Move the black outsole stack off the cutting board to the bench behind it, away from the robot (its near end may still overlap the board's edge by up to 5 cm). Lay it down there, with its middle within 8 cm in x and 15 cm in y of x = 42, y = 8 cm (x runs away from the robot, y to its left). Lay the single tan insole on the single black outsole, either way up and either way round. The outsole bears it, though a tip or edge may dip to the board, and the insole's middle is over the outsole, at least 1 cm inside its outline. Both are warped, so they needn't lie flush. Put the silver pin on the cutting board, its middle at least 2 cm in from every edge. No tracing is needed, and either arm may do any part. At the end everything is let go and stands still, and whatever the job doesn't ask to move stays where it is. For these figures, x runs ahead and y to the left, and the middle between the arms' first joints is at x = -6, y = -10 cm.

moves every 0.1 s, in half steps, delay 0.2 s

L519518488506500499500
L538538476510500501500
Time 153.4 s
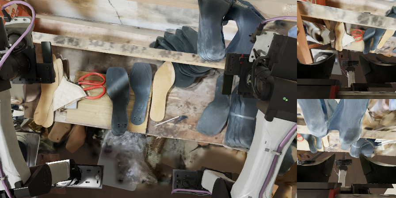C576 R562672304502586551600500494087 L423674310499588548600501499087

L551546467516500500500
L553530469526498502495
L550524477530492501495
L547528484530490501500
L547534486528490501500
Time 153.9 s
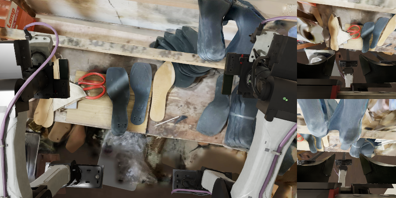C576 R562672304502586551600500494087 L434685302502587550600501495083

L545536484528488499500
L543532486528488499500
L543530486530486499500
L543532486530484499500
L541532486528484497500
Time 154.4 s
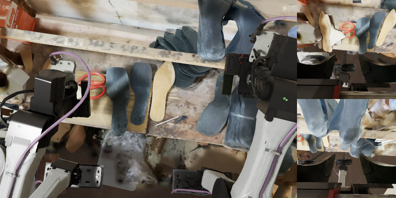C576 R562672304502586551600500494087 L446696294502581558600503492083

L539532486528482495494
L539532488530480495494
L541532486530480495500
L539534488531480493500
L537536492531478493500
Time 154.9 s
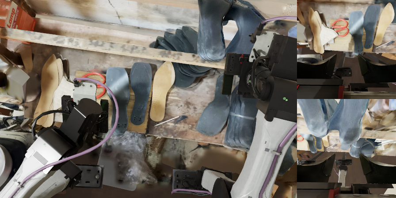C576 R562672304502586551600500494087 L456707288503576565599505490077

L534534495531478491500
L532538503533478491500
L529540511533480491500
L526540516531480493500
L518518518527484491500
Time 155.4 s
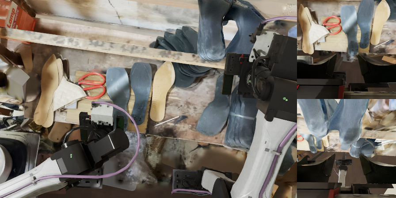C576 R562672304502586551600500494087 L466718282503567574600505492077

L516510521525486490500
L512508521523488490500
L510514517522490494500
L507514515520492496500
L505508516518494496500
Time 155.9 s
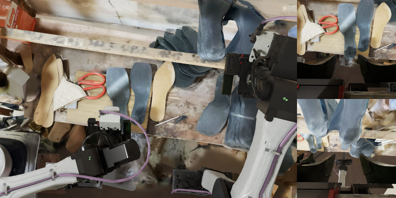C576 R562672304502586551600500494087 L470726283500560580600504497077

L503504516516494497500
L503504514516494498500
L503506512516494498500
L501506510514496501500
L497500510514494499500
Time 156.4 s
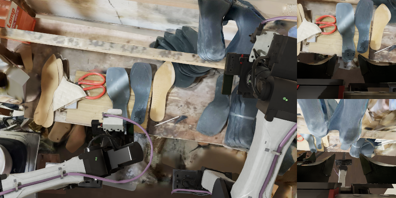C576 R562672304502586551600500494087 L472729284500556583600503498077

L495494511512494499500
L493492509510496499500
L491494507508496501500
L491494507508496503500
L491492507508496503500
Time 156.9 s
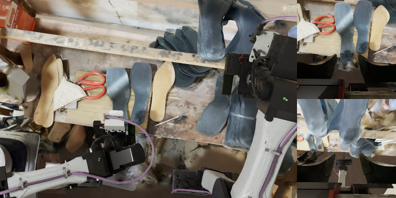C576 R562672304502586551600500494087 L473731284500554584600502498077

L489492507508496503500
L491492507508496503500
L491492507508496503500
L491492507508496503500
L489492507508496503500
L491492507508496503500
L490494505506496503500
L492496505506496501500
L492496503506498501500
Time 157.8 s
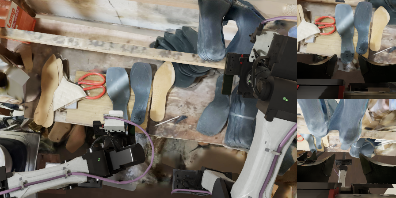C576 R562672304502586551600500494087 L473730285500552585600502499077

L492496503
L492496503
L492494505
L492494505
L492494505
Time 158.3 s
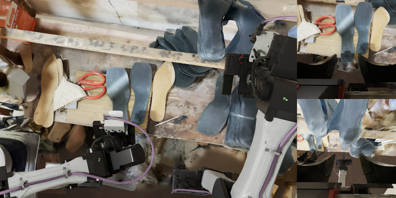C576 R562672304502586551600500494087 L473731285500552585600502499077

L492494503
L492496503
L492496503
L492496503
L494496503
L494496503
L496496502
L497508506
L497520510
L497530514
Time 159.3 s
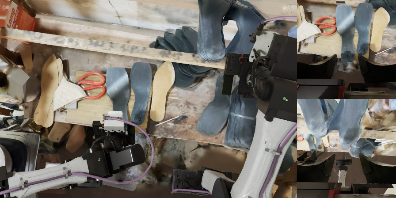C576 R562672304502586551600500494087 L473731285499551586600502500077

L500532516502502502500
L502520516
L505516512
L509518505
L504520502
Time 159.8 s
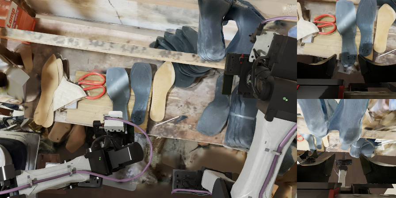C576 R562672304502586551600500494087 L472736286499550587600503500077

L502520502
L502518502
L502514502
L500516500
L500518500
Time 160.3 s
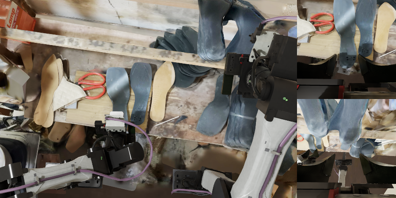C576 R562672304502586551600500494087 L473739287500549587600502499077

L498518500
L500514500
L500506500
L498506500496502502460
L498506500496502504460
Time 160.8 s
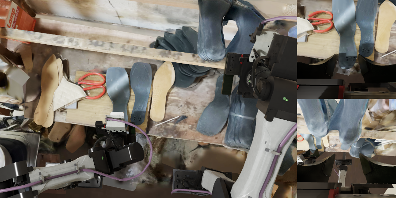C576 R562672304502586551600500494087 L473741287500549587600501499077

L498506498496502502460
L496506498496500504460
L496506498496500504460
L496506498496500504460
L496506498
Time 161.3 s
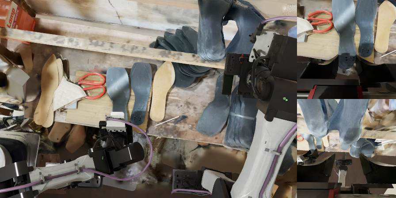C576 R562672304502586551600500494087 L473741287501549587600501499055

L496506498
L496506498
L496506498
L496506498
L496506498
L496506498
L496506498
L502482504502502500490
L507456507506502495490
L513432513509502493490
L520410516513502489490
L521388534519504484490
L514376547523506484490
L494406569521510492490
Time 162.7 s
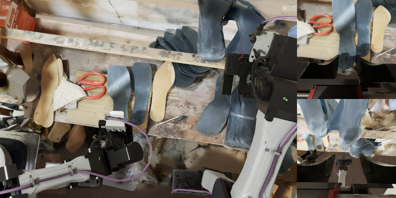C576 R562672304502586551600500494087 L475735288504548588600498496055

L490436581522514496490
L496460581520518498490
L504470580520526498490
L516460589522530494490
L525450592523530492490
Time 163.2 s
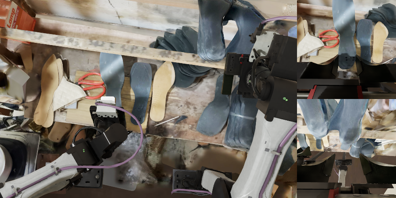C576 R562672304502586551600500494087 L467729300504545589600501495055

L535434597529530487490
L544418600535528485490
L547402610538526480490
L549394592540522480490
L552384579542520478490
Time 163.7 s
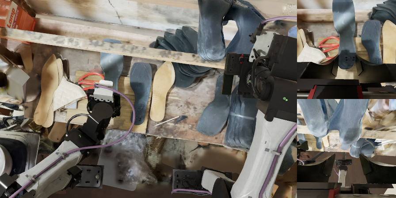C576 R562672304502586551600500494087 L464733312509548587599504487055

L553394589540516480490
L546408608537512482490
L541416615535508483490
L541416617537508482490
L544414622539510482490
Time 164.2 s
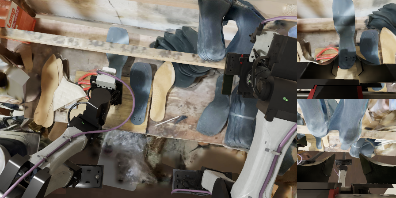C576 R562672304502586551600500494087 L467732323515545588598503482055

L541412615539510482490
L537420617537508484490
L535428617535508487490
L534430609533508487490
L531444595527508489490
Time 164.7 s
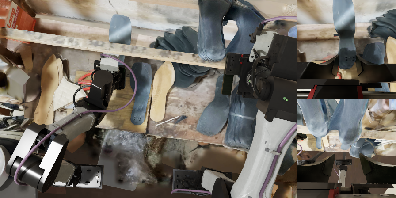C576 R562672304502586551600500494087 L469735340515545588598503481055

L530452582525508490490
L529450572525508490490
L523454554523508490490
L518450546523506490490
L516452541523506490490
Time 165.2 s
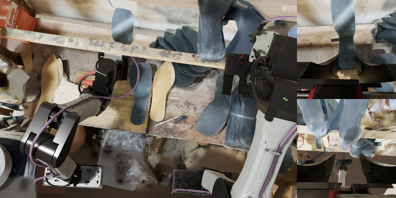C576 R562672304502586551600500494087 L470741347516548586598503480055

L516456539521506492490
L515462535519504492490
L513464533517504492490
L513468531517504492490
L513474529515504493490
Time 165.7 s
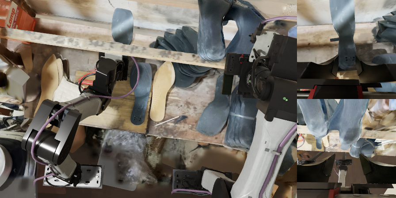C576 R562672304502586551600500494087 L470742347516548586598503480054

L513478527513504493490
L512478525513506493490
L513478527513506493490
L513478527513504493490
L511476527513504493490
L511476527513504493490
L511478527513504493490
L510478525513504493490
L511476527513504493490
R473506489504500500500 L510478525513504493518
R446512479506500499500 L510478525513504493518
R425514469510502499500 L511476527513504493516
R425506469516506498500 L509468507512504495500
R431506472520512498500 L507460489510506495500
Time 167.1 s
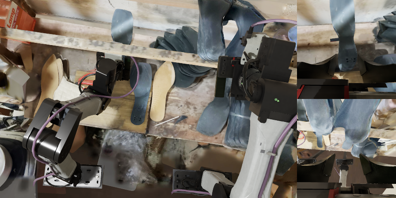C576 R554676301499587549600502499087 L470743347516548586598503480071

R438512478520516498500 L504454476510506495500
R441526488520518498500 L502448456508506495500
R445534495520518498500 L503444447508506495500
R448538501522520500500 L503450443506506495500
R453542510524520500493 L504458435504504496500
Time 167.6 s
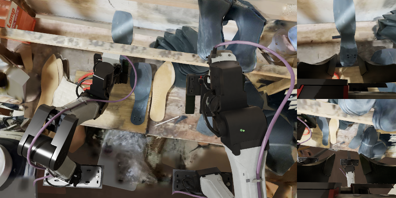C576 R538680294499584554600500502087 L468740343516547587598503480071

R457546516526520502493 L499464430
R462548520528520501500 L495466426
R460548522530518503500 L483462429498496498500
R456546524530518503500 L472458432492492499500
R456546526531518505500 L463458431488490499500
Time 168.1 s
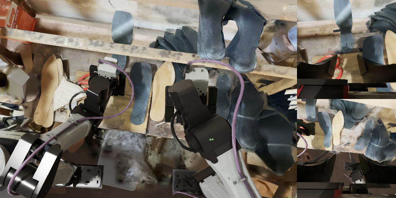C576 R526694292502581559600498500081 L467734329518547587598503478071

R456546528531516505492 L451466428482488502500
R456550528529516505492 L443478425476486504500
R456548528529516505495 L439484425472486505500
R459550538529516505500 L430478434474484502500
R464556544526514504500 L426464445478482502500
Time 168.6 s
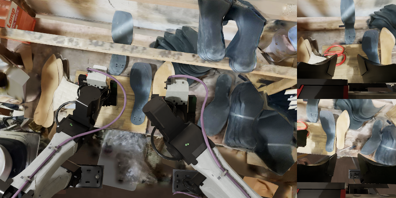C576 R517708292503574567600498498073 L460725317513551585599502483071

R468556549524514504500 L431456450482484500500
R477550556522512504500 L434456458482488496500
R484546564523510506500 L430460462484490496500
R490542565523508506500 L431460468485492495500
R497540571520506502500 L437458470487496495500
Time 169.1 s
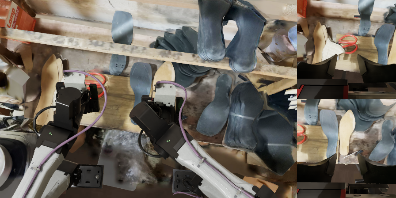C576 R510722297505569572600498495073 L442720308498562578600503499071

R501538572518504500500 L439454476489498495500
R501538572518502500500 L440452480491500495500
R501524552516500500500 L442454481494500497500
R497508532512498501500 L442458481494502497500
R494494521510498501500 L448462485494504497500
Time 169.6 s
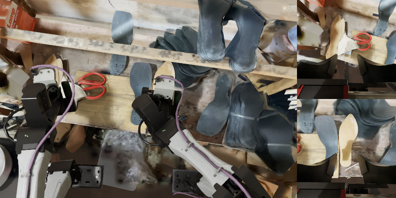C576 R510733309507564577600500491073 L422713303487570571599503516071

R499494514506500499500 L469466491496506496500
R503498508 L480466496498508496500
R505500508 L484468496500508496500
R505500508 L478468496502506496500
R505500506 L482468498502506498500
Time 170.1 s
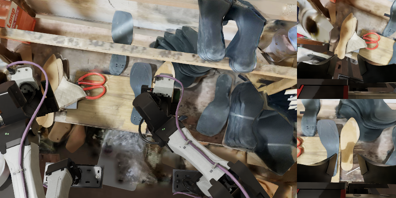C576 R509732310506561579600502491073 L411710300484574565598503521071

R505500506 L488470501502508498500
R505500508 L492472505504508498500
R505500508 L494472505504506498500
R505500506 L496474504506506497500
R505500506 L494472505506506499500
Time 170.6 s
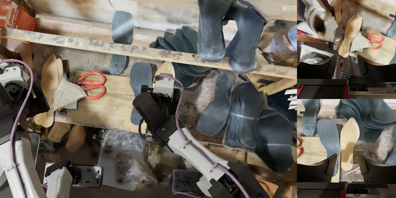C576 R509732310506561579600502491073 L406708299483576562597503523071

R505500508 L494472505506506499500
R505500508 L499474506506506499500
R505500508 L503474508506508499500
R505500506 L507476507508508497500
R505500506 L507476507508508497500
